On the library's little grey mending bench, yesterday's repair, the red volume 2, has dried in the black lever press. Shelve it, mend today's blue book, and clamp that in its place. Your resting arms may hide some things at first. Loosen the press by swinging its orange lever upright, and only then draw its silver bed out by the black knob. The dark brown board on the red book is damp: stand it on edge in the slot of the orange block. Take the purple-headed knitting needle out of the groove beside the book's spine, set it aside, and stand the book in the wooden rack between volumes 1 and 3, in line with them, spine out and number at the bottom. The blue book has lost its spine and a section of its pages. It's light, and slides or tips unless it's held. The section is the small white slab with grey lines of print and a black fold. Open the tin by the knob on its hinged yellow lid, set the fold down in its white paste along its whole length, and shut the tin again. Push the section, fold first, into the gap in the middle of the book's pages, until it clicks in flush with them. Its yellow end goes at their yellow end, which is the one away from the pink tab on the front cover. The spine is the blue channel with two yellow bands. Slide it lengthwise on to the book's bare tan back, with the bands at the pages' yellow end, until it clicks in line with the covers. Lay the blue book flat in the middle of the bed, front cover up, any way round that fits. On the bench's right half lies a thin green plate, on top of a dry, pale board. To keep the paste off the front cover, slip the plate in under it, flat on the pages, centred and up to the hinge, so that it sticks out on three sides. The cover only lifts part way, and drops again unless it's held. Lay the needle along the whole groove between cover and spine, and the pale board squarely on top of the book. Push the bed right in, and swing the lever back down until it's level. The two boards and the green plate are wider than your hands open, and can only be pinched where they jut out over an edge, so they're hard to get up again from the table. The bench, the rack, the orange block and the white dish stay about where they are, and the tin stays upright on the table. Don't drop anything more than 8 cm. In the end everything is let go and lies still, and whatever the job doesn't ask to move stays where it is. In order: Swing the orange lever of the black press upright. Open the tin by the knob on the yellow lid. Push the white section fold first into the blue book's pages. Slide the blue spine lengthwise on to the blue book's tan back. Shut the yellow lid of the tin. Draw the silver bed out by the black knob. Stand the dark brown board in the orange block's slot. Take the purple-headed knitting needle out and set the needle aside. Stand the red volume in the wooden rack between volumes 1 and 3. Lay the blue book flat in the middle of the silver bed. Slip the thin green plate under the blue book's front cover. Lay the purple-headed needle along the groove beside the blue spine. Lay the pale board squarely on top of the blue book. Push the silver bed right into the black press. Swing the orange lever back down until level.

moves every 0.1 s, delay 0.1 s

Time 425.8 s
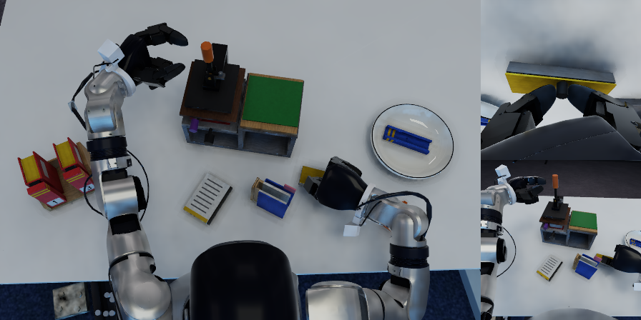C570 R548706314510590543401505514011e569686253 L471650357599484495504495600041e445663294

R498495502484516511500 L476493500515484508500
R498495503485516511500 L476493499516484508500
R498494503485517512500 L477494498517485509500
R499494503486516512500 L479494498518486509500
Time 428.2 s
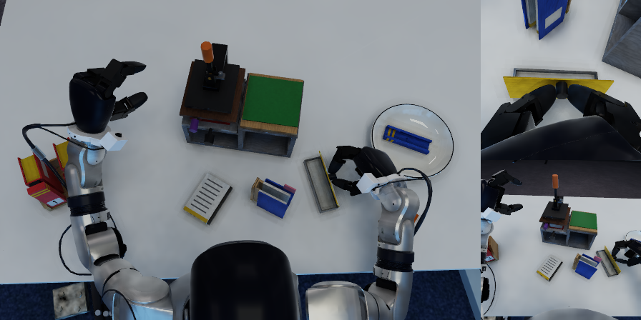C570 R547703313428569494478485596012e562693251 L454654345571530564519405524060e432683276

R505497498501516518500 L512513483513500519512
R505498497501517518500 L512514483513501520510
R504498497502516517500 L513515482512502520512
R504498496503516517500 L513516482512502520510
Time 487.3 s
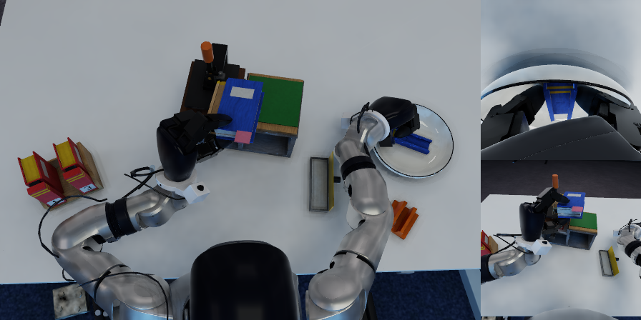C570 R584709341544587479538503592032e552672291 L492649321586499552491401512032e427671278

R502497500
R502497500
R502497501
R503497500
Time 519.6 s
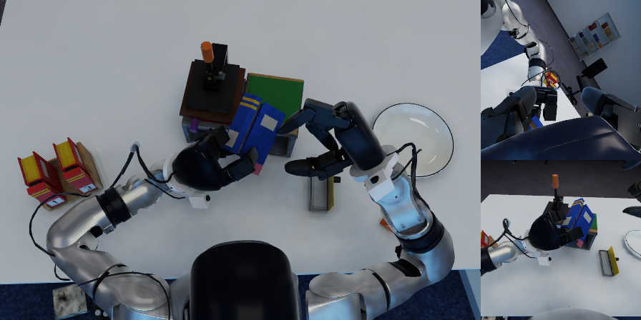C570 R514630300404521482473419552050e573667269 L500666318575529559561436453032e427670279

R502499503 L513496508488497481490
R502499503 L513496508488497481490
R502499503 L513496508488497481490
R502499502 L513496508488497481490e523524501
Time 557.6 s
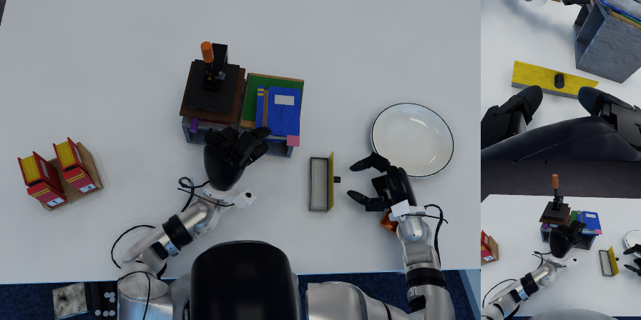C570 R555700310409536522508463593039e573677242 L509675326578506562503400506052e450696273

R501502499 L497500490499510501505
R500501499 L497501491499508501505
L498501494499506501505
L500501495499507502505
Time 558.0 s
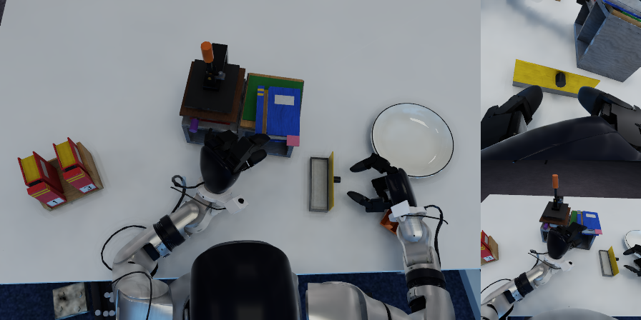C570 R555701310409536522508463593039e573677241 L508675322584507554505400504052e446695272

L501501495498508502505
L502501494498510502505
L502501496499507502505
L501501499499504501505
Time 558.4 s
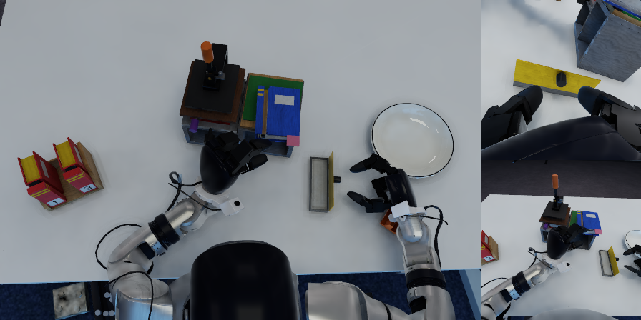C570 R555701309409536522508464593039e573677241 L509675320589508545507400504052e444694273

L499502502499501501505
L498502503499500501505
L498502503499499501505
L498502503
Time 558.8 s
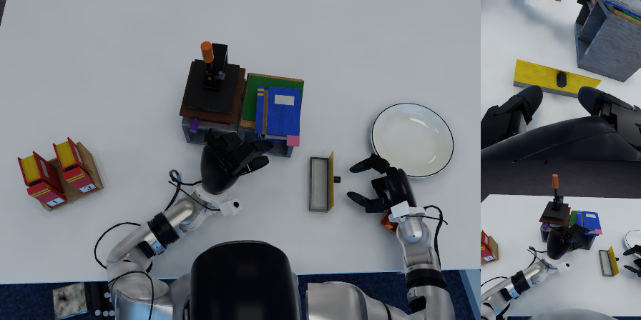C570 R555701309409536522508464593039e573677241 L509675319590508543507400503052e444694273

L498502503
L499501503
L499501503
L498502503
L498502502
L499501502
L499501502
L499501502
R495502502 L499501502
R491504503 L498502502
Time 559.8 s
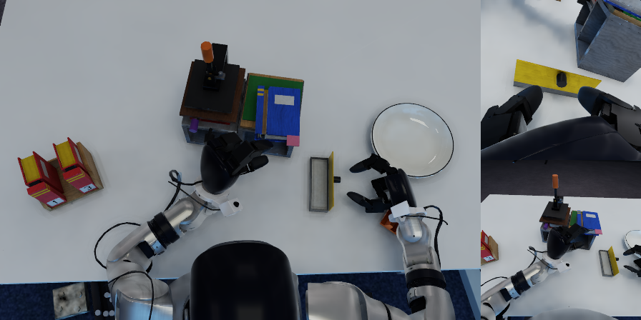C570 R555701309409536522508463593039e573677241 L509675319590508543508400504053e444694273

R488506504 L499501502
R489507503 L499501502
R491506502 L499501502
R492505502 L499501502
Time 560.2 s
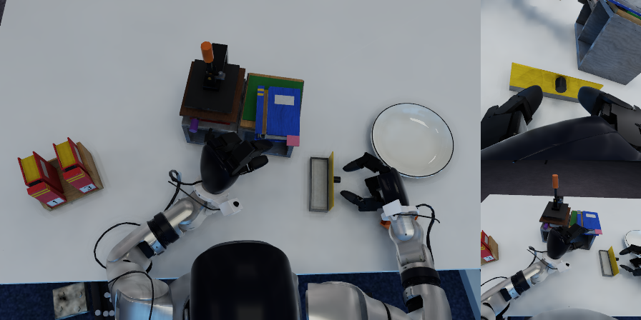C570 R552702310410536522508463593039e573678242 L509675320590509543508400504053e443694273

R492505502
R492505503
R492504502
R495503501500500501495
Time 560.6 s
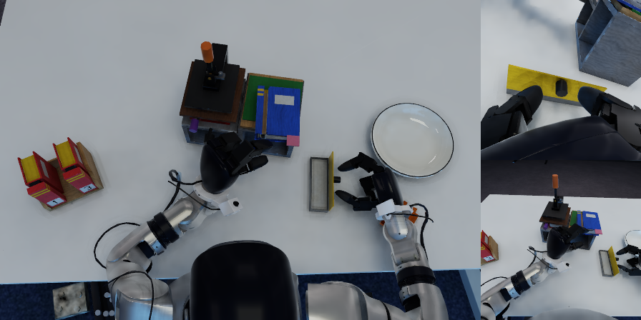C570 R549703311410537522508463593039e572679242 L509675320590509543508400504053e443694273

R497502500500500501495
R498502501500500501489
R499501501500500500489
R499501501499500500489
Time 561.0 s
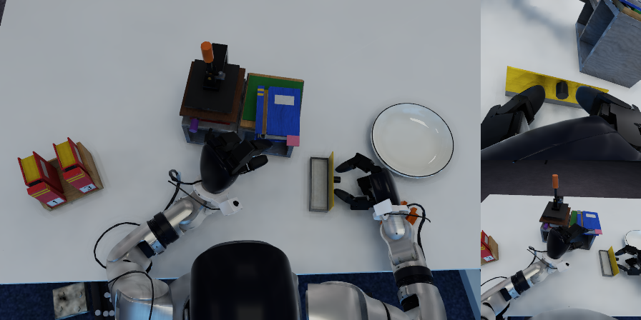C570 R548703311409536522508463593032e572680242 L509675320590509544508400504053e443694273

R500501500499500500489
R500501500499500501489
R499501500500500501489
R499501500500500500490
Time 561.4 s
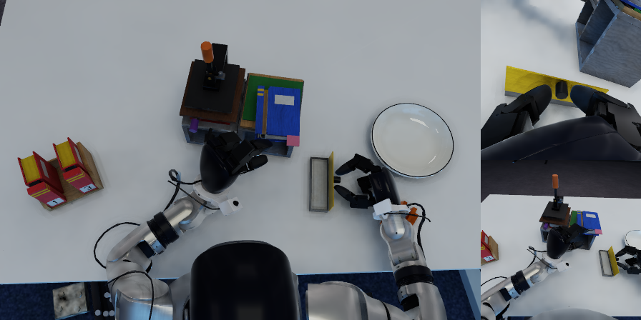C570 R549704311410537522508463593019e572680243 L509675320590509544508400504053e443694273

R499501500500500500492
R499501500500500501493
R499501500500500501495
R499501500500500501495
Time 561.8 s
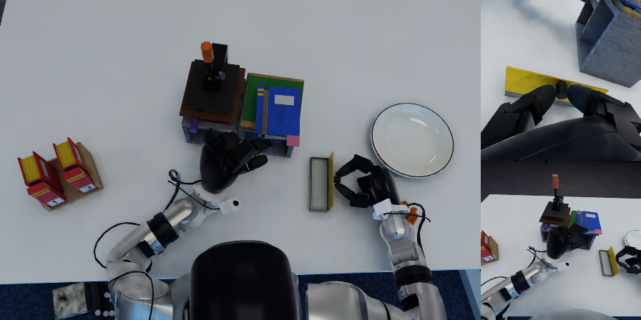C570 R549704311410536522508463593012e572680243 L509675320590509544508400504053e443694273

R499501500499500501495
R499501500499500501505
hold
hold
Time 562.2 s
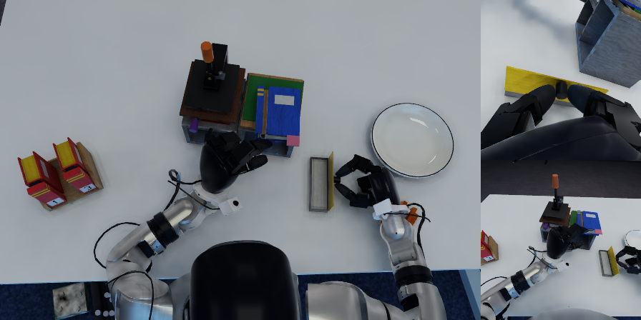C570 R548704311409536522508463593012e572680243 L509675320590509544508400504053e443694273

hold
hold
R498500500499499492500 L489504502504495506500
R496498501498498485500 L479508504508490511500
R495498502498498479500 L472510503511487515500
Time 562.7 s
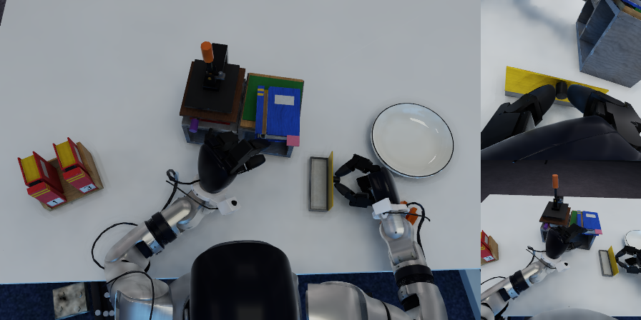C570 R548703311411540521506464593012e573679243 L506676321588512547512401503053e442693272

R495498502498498478500 L473509501511487515500
R496498502499498478500 L472509501512486515496
R496498502499498478500 L472508501512486514500
R496499502500498478500 L472508502512486514494
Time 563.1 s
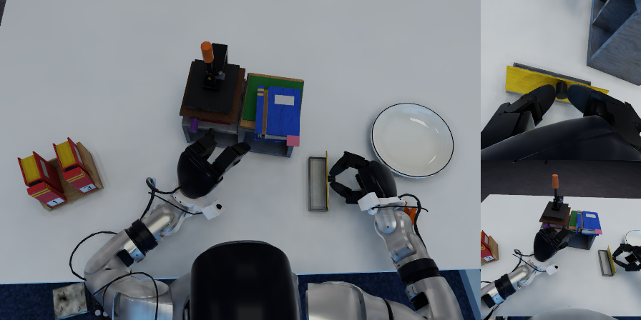C570 R546703312423562517493466594012e575672244 L496681322575522562532405495053e434691268

R497499503500498477500 L472508502512486514495
R497499503500497477500 L472509503512486515492
R497500503500498477500 L472509503513486515493
R497500502501498477500 L475509505512487514500
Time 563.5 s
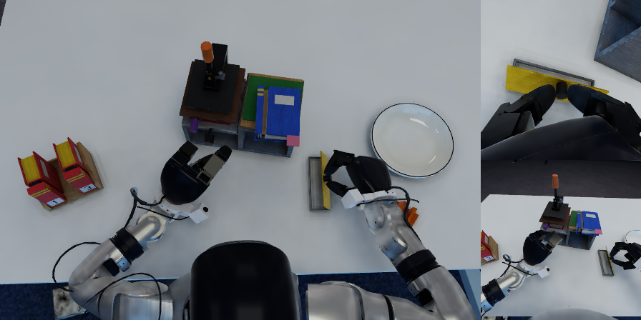C570 R545703312442580514481470593012e577667247 L486684322559526576551414490048e429689263

R497500502502498477500 L477510507511488513500
R497501502502498477500 L483510511508490511500
R498501502502498477500 L489510513506492508500
R499501502502498477500 L494507509503496504500
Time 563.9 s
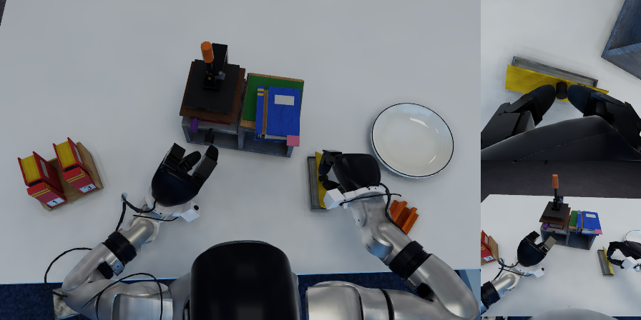C570 R543703313464592513471476592012e577665252 L479687325545525586564424489045e427687261

R499502502502498476500 L497504504501498502500
R499502502502498476500 L499502500
R499502502503498477500
R499502501503498477500
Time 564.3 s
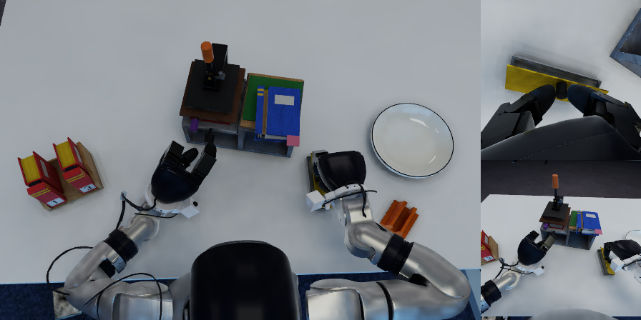C570 R541704313488599512462484591012e576667259 L478688327542525587566426489045e428688262

R499503501504498477500
R499504501504498477500
R499504501504497477500
R500505501504497477500
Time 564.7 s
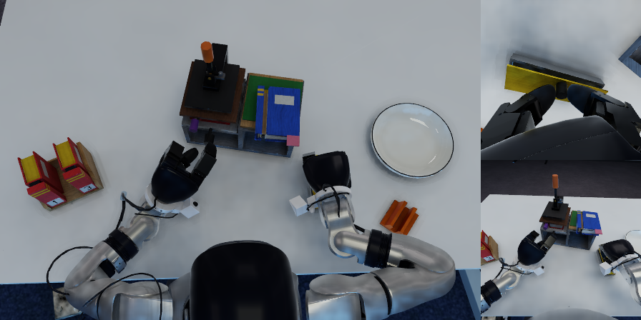C570 R540705313513598515456492589012e573670266 L478688327542525587566426489045e428688262

R500506501504497477500e490515512
R500507501504497477500e490517509
R500507501504497476500
R501505500502498483500
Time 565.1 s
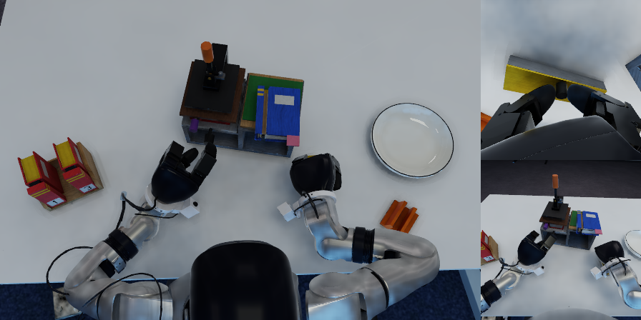C570 R539706313536591521452499588013e570675271 L478688327542525587566426489045e428688262

R501505499500499490500
R501505498498499495500
R501505498498500497500
R501505498498499497527
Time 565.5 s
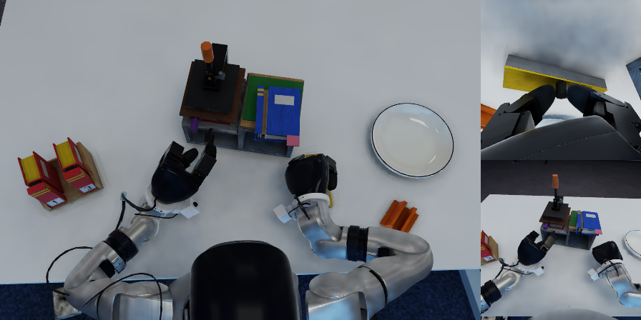C570 R539706314544586524451501587012e569676272 L478688327542525587566426489045e428688262

R501505498498500498527
R501504498498500498519
R501503498499500498514
R501504498498500498510
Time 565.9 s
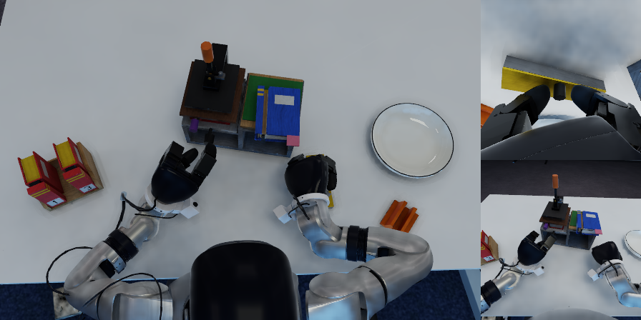C570 R539707314545586524450502587024e568676272 L478688327542525587566426489045e428688262

R501504498498500498509
R501504498498500499508
R501504498498500499507
R501504498498500499507
R501503498499500498507
R501503498499500498506
R501503498499500499506
R501504498498500499506
R501504498498500499506
R501504498498500499506
R498498497499500499506
R496494495499500499506
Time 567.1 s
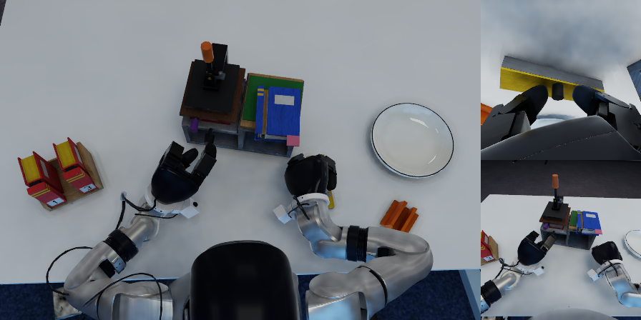C570 R539707314545586524450502587027e568676272 L478688327542525587566426489045e428688262

R495494495499500499506
R493491498501499499506
R492489501503498500506
R492487501503498500505
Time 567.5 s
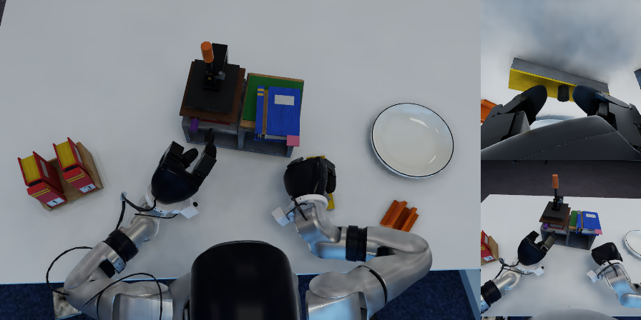C570 R539706311547586519452507587029e568676273 L478688327542525587566426489045e428688262

R492487501503498500505
R492487502504498500505
R493487502504499501505
R494488503504499501505
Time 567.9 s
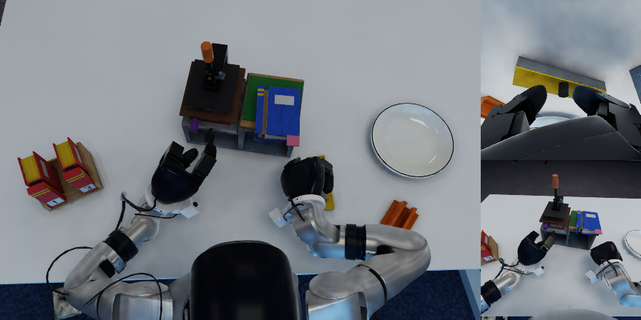C570 R537704310547586519452508587029e568676274 L478688327542525587566426489045e428688262

R495490503504499501505
R496493503504498500505
R496494504504498500505
R497494504504498500505
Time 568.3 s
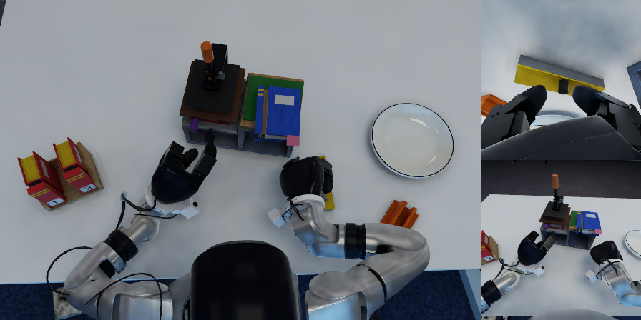C570 R536703310547586519452507587029e567676274 L478688327542525587566426489045e428688262

R497494504504499500505
R497494504504499500505
R497494504504499500505
R498494504504499500505
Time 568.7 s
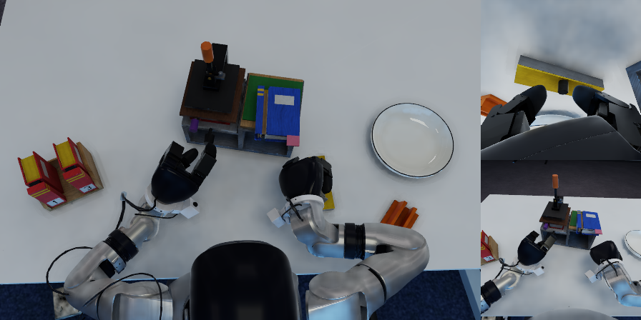C570 R536702310547586519452507587029e567676274 L478688327542525587566426489045e428688262

R498494504503499501505
R499496503503499501505
R499497502502499500505
R499497502502499500505
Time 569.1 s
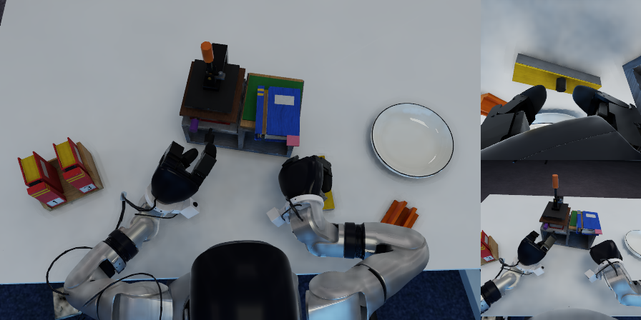C570 R536702311547586521451505587030e567676274 L478688327542525587566426489045e428688262

R499498502501499500505
R499498501501499500505
R499498501501500500505
R499498501
R499498502
R499497502
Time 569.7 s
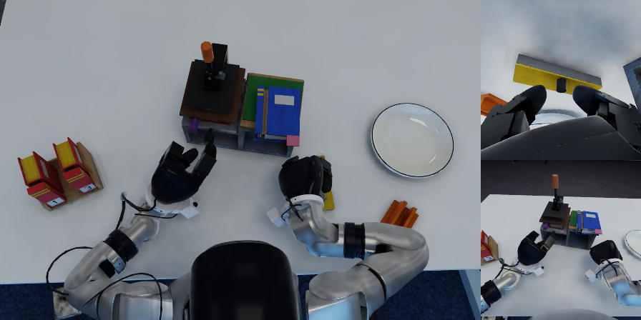C570 R536702310547586520451506587030e567676274 L478688327542525587566426489045e428688262

R499497502
R499497502
R499497502 L502502506
R499497502 L505503510
R499497502 L506504513
R499498502 L505503510
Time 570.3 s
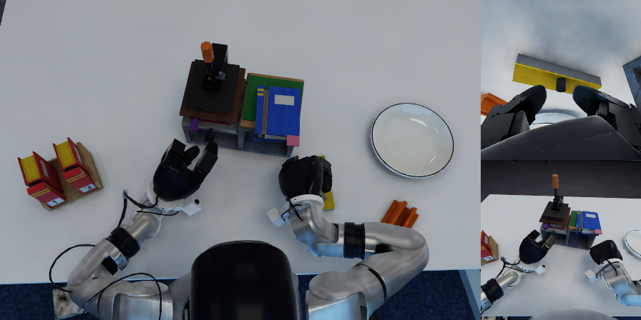C570 R536702311547586521451506587030e567676274 L479689329542525587566426489045e429688264

R499499501 L504502509
L504502508
L504501508
L503501506
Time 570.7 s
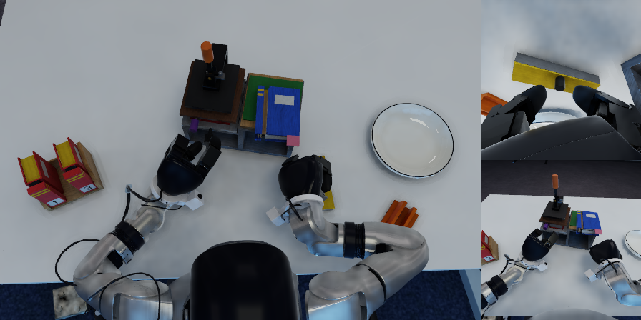C570 R536701311547586522451505587030e567676275 L480690332542525587567426489045e431689266

L503500505
L503500505
L503499504501501500466
L502499503501501500466
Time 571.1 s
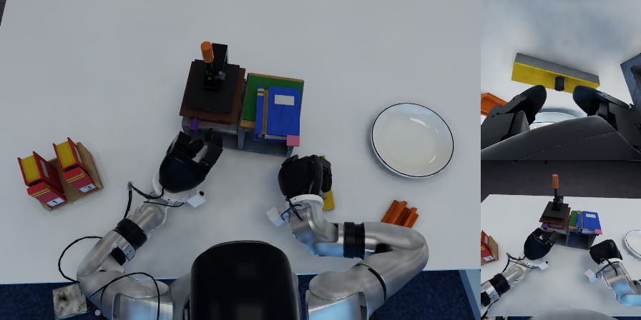C570 R536701311547586522451505587030e567676275 L481691333542525587567427489040e432689268

L501499501501500499476
L501499501500500499490
L500500502500500500493
L500500501500500500493
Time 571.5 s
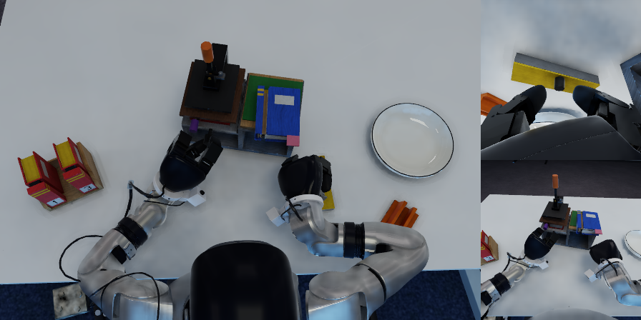C570 R536701311547586522451505587030e567676275 L481690333542524587567427488019e432689268

L500500501500500500493
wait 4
L499500498
L499500494
L498500486
L496500481
L495500473
L494500468
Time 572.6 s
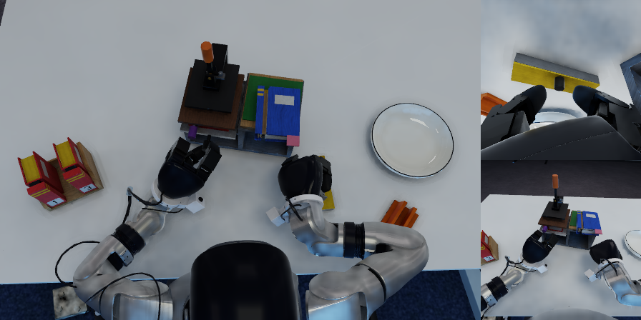C570 R536701311547586522451505587030e567676275 L480690329543524587567426488019e430689264

L494499464
L494499464
L494499465
L495499468
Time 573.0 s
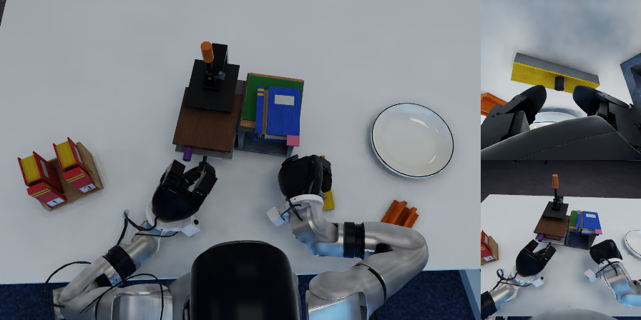C570 R536701311547586522451505587030e567676275 L478690317543525587567426488019e426688255

L496499475
L497499480
L497499482
L498499483
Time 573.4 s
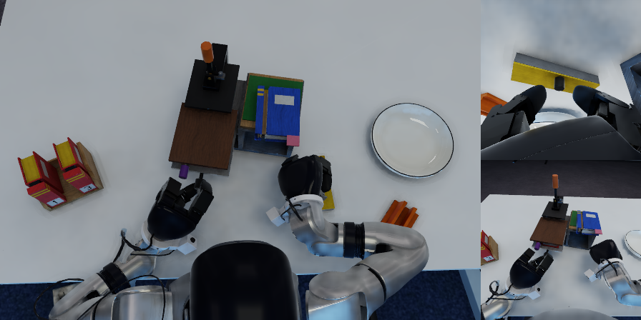C570 R536701311547586522451505587030e567676275 L477690309542525587567426489019e424686248

L498499486
L499499491
L499499491
L499499490
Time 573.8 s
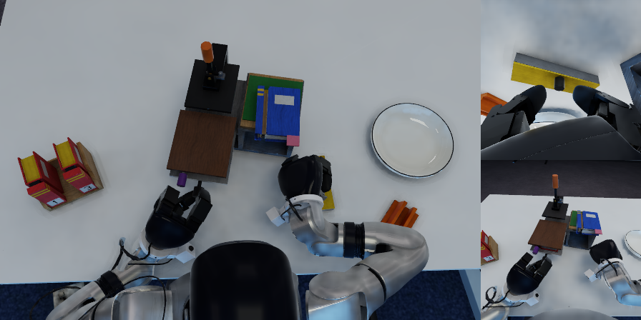C570 R536701311547586522451505587030e567676275 L476690305542525587567426489019e423685246

L499499489
L499499490
L499499490
L499499493500500500526
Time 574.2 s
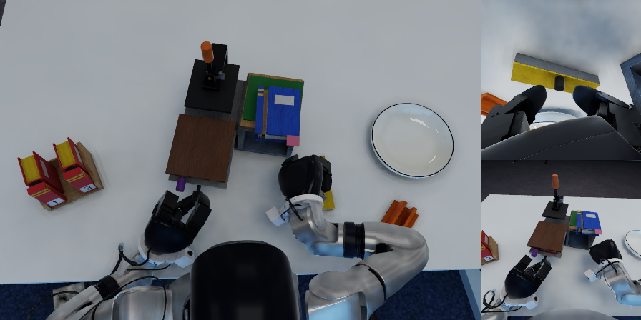C570 R536701311547586522451505587030e567676275 L476690303542525587567426489019e423684244

L500499495500500500526
L501500496500501499519
L501501496499501499514
L501501496499501499510
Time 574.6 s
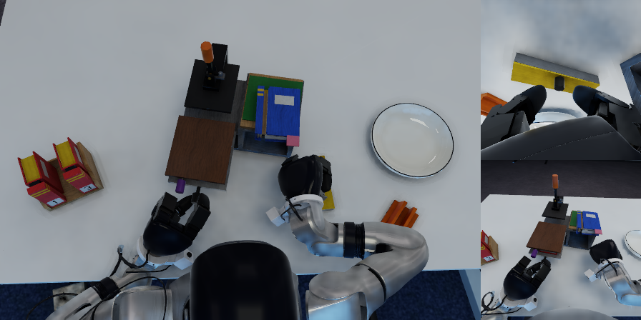C570 R536701311547586522451505587030e567676275 L476690302542524588567427488032e423683243

L501501496499500500508
L501501496499501500506
L501501497499500500506
L502501497499501499505
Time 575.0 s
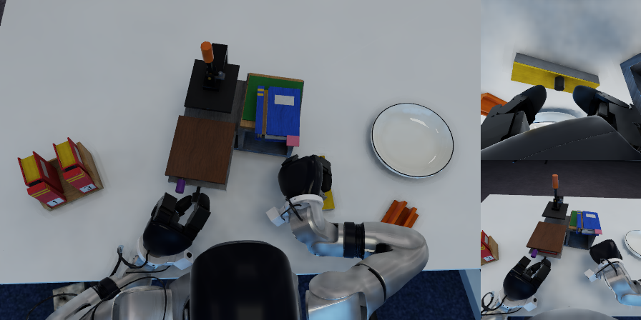C570 R536701311547586522451505587030e567676275 L475690302542524588567427488036e423683243

L502501497499501499505
L502501496499501499505
L501501497499501500505
L501501497499500500505
L501501497499500499505
L501501497499500499505
L502501496499501499505
